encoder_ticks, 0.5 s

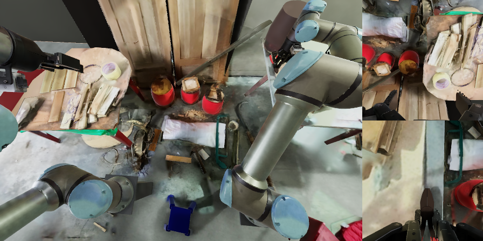R joints 67 -36 50 -98 -94 -22, 775 -520 581, -13 0 -99, 0 100 0, 21. L joints 73 -126 113 -104 -81 -15, 375 387 953, 47 3 -88, -2 100 2, 88. Camera 79 0 1292, 38 6 -92, 7 -100 -4
2810,1644,2616,932,984,1798,21,2877,614,3331,869,1124,1878,88

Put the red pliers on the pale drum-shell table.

2811,1656,2624,917,982,1798,40,2877,614,3331,869,1124,1878,88
